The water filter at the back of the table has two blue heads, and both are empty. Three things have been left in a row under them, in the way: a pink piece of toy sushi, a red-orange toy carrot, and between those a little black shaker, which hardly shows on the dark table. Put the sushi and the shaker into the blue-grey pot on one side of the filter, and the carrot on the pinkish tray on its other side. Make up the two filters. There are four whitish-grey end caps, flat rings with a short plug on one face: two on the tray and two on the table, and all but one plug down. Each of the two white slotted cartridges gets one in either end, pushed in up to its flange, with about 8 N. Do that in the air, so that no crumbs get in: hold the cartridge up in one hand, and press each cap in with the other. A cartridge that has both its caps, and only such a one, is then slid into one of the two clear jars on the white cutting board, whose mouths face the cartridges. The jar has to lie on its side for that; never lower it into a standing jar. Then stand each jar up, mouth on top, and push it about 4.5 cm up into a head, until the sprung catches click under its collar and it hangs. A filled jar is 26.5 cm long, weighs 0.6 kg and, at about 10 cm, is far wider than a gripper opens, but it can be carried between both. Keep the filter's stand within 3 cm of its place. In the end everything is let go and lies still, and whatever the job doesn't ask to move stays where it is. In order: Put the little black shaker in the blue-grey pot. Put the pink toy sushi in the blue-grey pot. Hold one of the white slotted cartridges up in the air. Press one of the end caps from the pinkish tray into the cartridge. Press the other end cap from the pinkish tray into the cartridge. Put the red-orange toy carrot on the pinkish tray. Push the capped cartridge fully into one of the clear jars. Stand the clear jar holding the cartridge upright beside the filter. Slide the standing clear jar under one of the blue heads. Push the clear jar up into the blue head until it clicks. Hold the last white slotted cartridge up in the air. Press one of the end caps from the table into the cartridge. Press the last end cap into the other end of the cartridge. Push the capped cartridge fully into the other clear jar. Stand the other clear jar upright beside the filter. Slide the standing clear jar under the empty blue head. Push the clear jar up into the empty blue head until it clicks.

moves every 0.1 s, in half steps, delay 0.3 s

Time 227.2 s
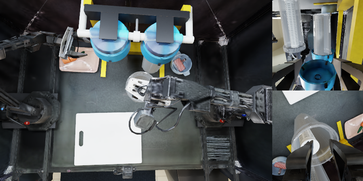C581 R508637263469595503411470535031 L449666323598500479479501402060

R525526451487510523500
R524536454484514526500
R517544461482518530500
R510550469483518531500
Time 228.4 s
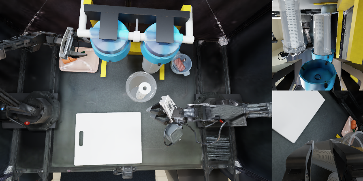C581 R517654248422562496454446570031 L449666323598500479479501402060

R495568489473510528500
R496572491472510526500
R497570492469510526500
R500570493469508526500
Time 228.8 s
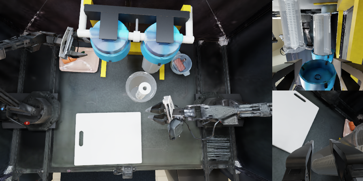C581 R516662247410543495471450582031 L449666323598500479479501402060

R503568493471510522500
R507566495474512518500
R513562498477518509500
R518560505478524503500
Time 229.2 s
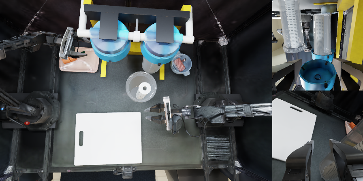C581 R515671246403525495486462591031 L449666323598500479479501402060

R523560509481530496500
R527556515484536491500
R531556517485538489500
R534554518485538489500
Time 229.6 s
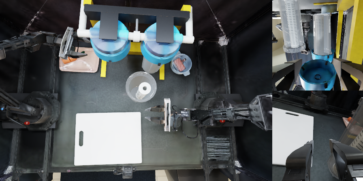C581 R516678247402518506501475597031 L449666323598500479479501402060

R531552520486540490530
R528550520487542492530
R527546518487542495518
R527546518488542496500
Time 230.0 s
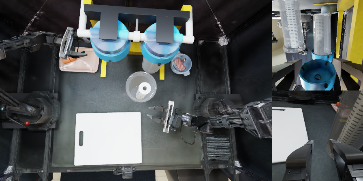C581 R521685251407524527524484596044 L449666323598500479479501402060

R528546520489540498500
R528544520490540500500
R518544519493542500500
R509546516493542500500
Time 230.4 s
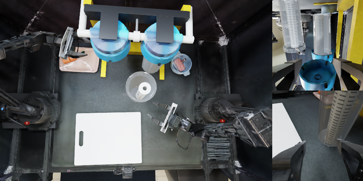C581 R525691254417529548548493587061 L449666323598500479479501402060

R493544512496536501500
R485538510498528501500
R483534507500522500500
R485528510502518499500
